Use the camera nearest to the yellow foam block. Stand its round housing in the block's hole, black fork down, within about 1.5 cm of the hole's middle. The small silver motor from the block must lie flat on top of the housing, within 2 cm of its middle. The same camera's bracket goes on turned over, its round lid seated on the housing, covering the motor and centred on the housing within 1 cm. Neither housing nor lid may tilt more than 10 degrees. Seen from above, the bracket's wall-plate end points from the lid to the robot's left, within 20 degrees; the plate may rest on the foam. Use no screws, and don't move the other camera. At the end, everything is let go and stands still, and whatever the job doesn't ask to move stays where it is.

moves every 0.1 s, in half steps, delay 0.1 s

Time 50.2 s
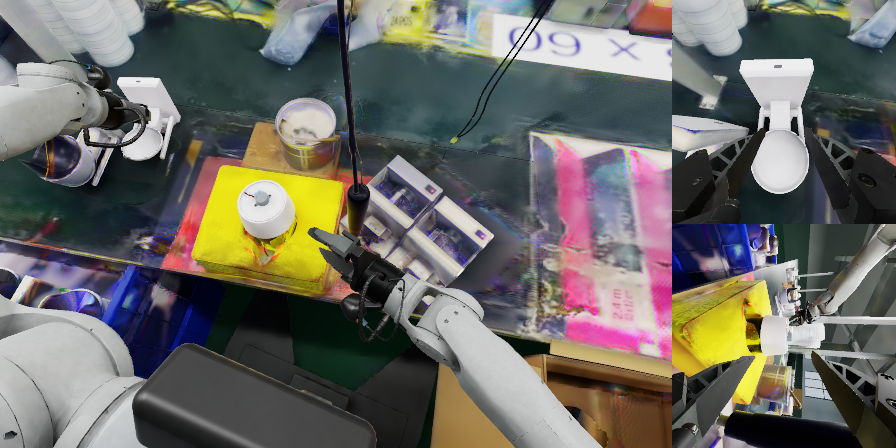C568 R487658307422519560485402512080e582627204 L382676390501585553600500497057e374581287

L496504501
hold
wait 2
L495524512
L492544523
L490542511497504503500
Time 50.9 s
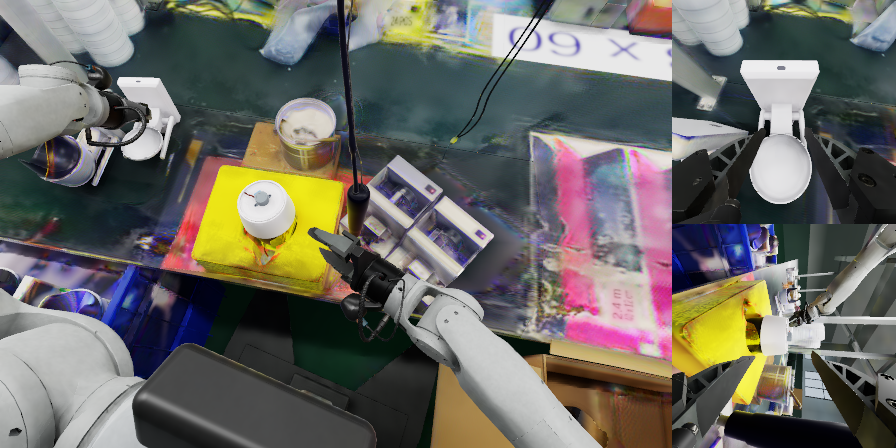C568 R487658307422519560485402512080e582627204 L381679393502584554600499498057e376580290

L494538508497504503500
L495534514
L499530511
L498526507e532502529
L498520509e532500529
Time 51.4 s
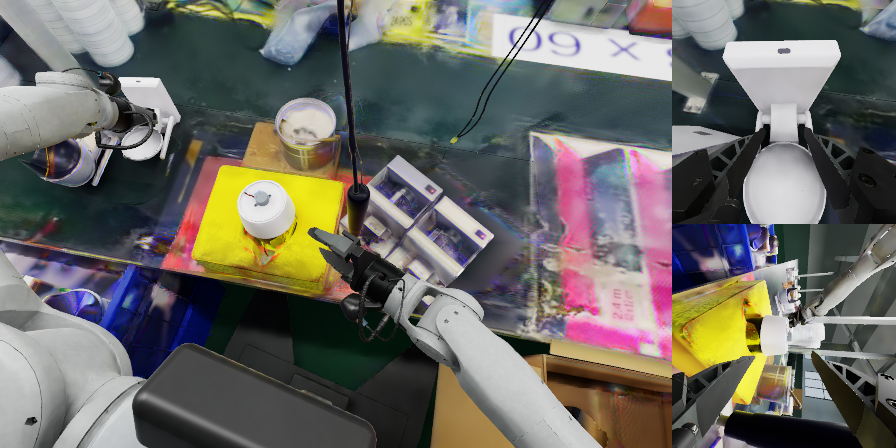C568 R487658307422519560485402512080e582627204 L380687396502585553600499497057e384583298

L498518509
L498514507
L497514503
L499510504
L501512504e523502517
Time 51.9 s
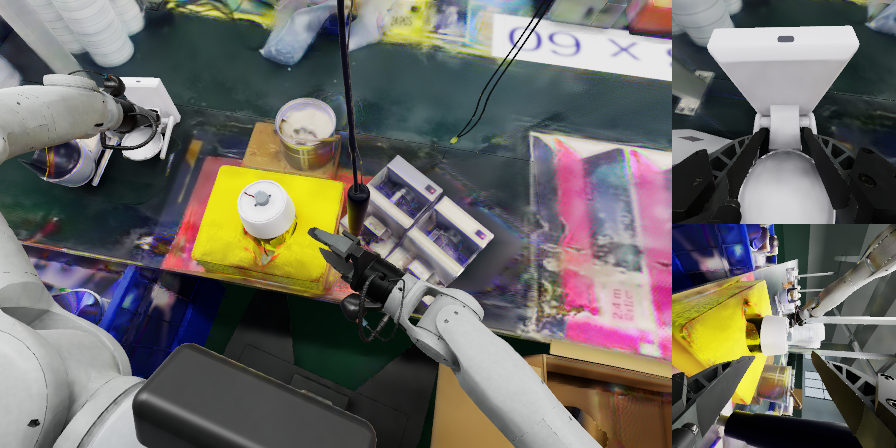C568 R487658307422519560485402512080e582627204 L380690398502585553600500497057e389584303

L502512506e525502518
L497508503
L496504501501500502460
L498502499501500502460
L499502498498500501460
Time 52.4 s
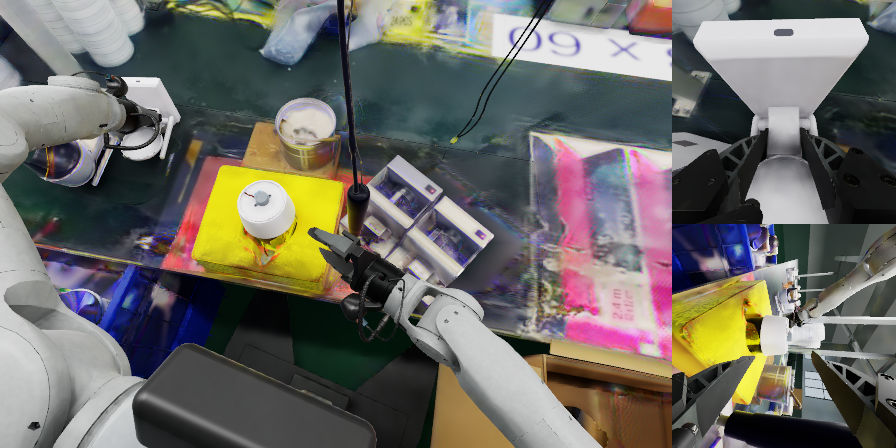C568 R487658307422519560485402512080e582627204 L380692400502585553600500497043e392585305

L499502498498500501461
L499502498500500500461
L499502498500500500461
hold
hold
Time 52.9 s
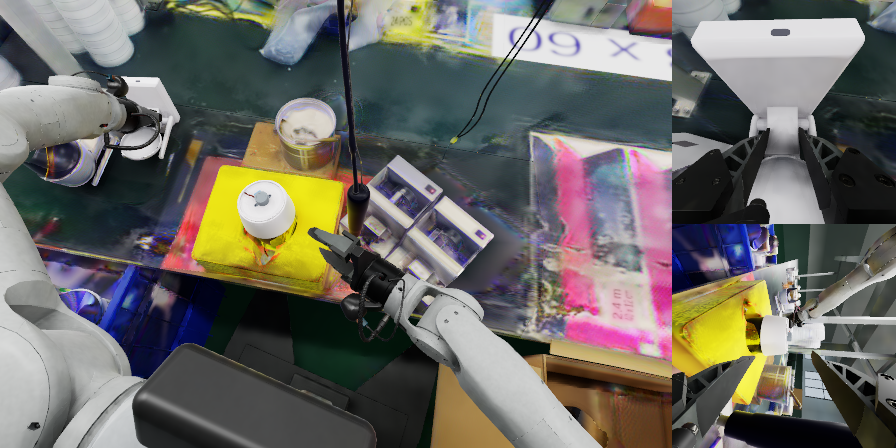C568 R487658307422519560485402512080e582627204 L380692400502585553600500497041e392584305

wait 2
L499488498
L499476498
L499466502500502500490
L498462509
L500470508
L500470506504502499490
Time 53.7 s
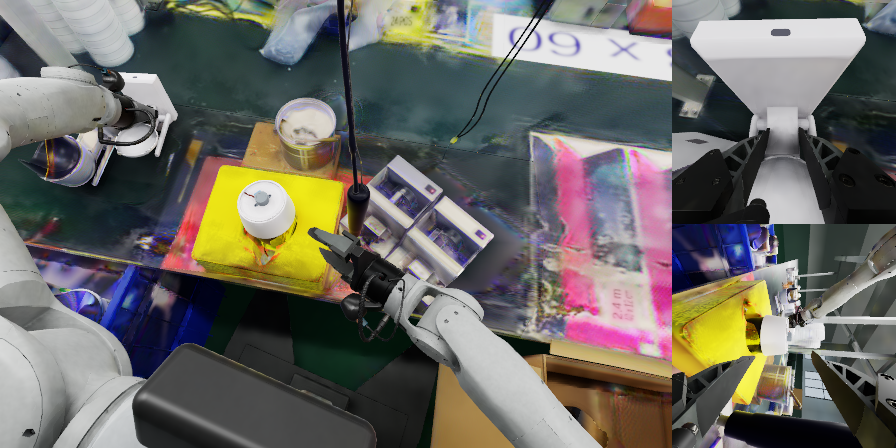C568 R487658307422519560485402512080e582627204 L380687399502586552600500495041e391581304

L499468504
L497462505502502499490e499474496
L500462506502504499490e499474496
L503460510
L504460509504504499490
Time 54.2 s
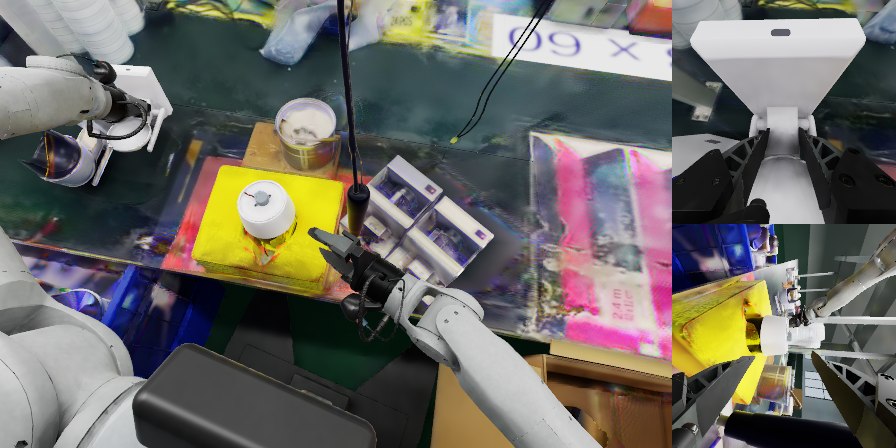C568 R487658307422519560485402512080e582627204 L380681398503586552600501493041e389576302

L500474506
L499474504501502498490
L502470501
L502462506501504498490
L503462505
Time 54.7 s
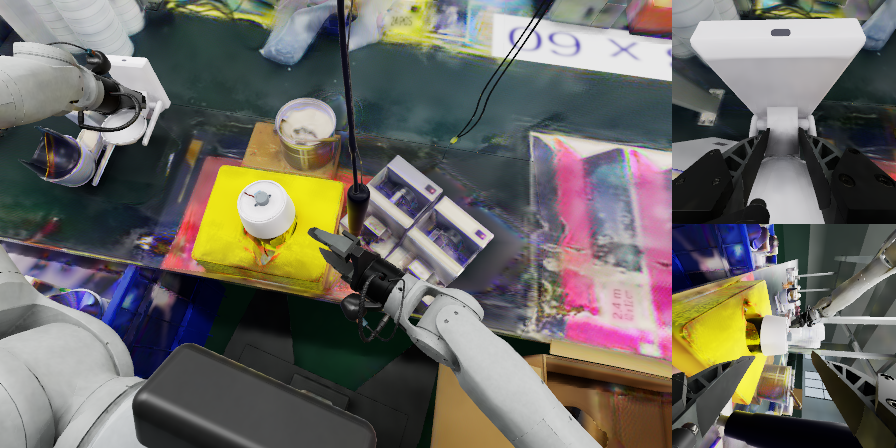C568 R487658307422519560485402512080e582627204 L381674398506586551599500490041e387572300

L499462504504502499490
L501462504504504499490
L501464504
L505466503503502495490
L510468497502502491490
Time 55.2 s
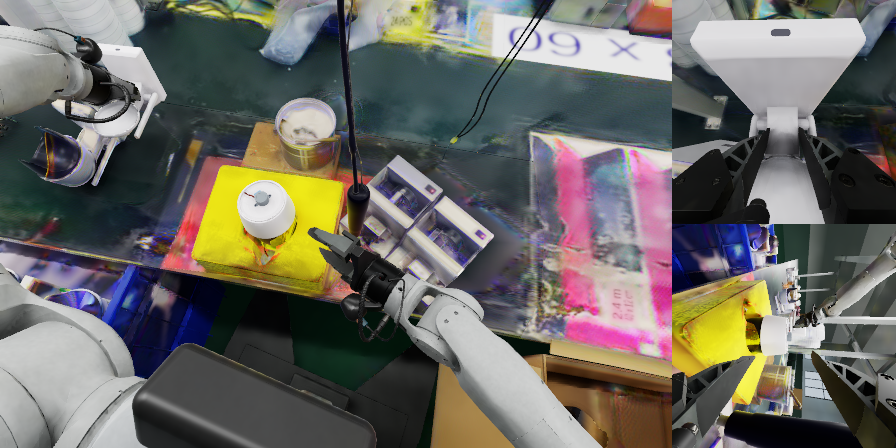C568 R487658307422519560485402512080e582627204 L381667398508585552599499487041e385569297

L509468494502502491490
L509466496502502491490
L512464497502502491490
L508472500503502495490
L513478495502500491490
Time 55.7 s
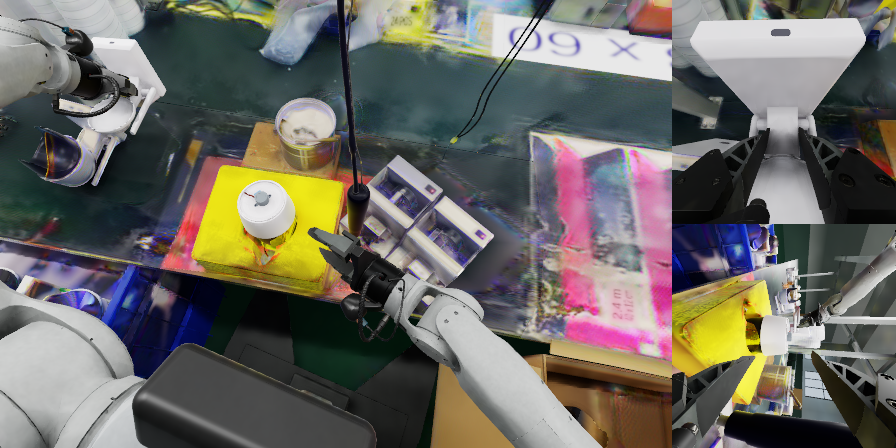C568 R487658307422519560485402512080e582627204 L383661396514585551599493484041e382566293

L517480487501498487490e474504474
L519478487502498485490e471506468
L520476489502500485490
L519476487503500487490
L513480495502498491490
